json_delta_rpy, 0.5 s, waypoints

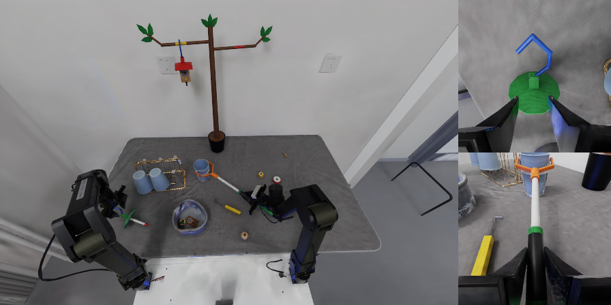R 341 -127 52, 53 74 -41, 82 -57 1, 20. L 246 445 113, 0 1 -100, 97 -26 -1, 38. Camera -125 -22 880, 68 -3 -73, -4 -100 1

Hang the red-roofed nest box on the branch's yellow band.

{"right": {"position": {"x": -4.0, "y": 0.7, "z": -4.0}, "rotation": {"roll": 0.4, "pitch": 1.5, "yaw": 0.6}, "grip": 0.00}, "left": {"grip": 0.42}}
